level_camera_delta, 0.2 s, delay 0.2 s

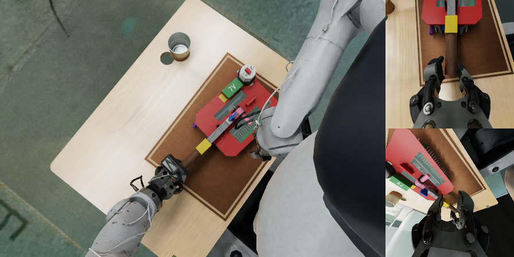R 188 925 115, 0 100 1, 17 1 -99, 33. L -36 1023 54, 53 61 60, 73 4 -69, 28. Camera 1109, 0 98 17, 100 0 0

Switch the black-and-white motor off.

R501500499500500500501 L500500500500500500496
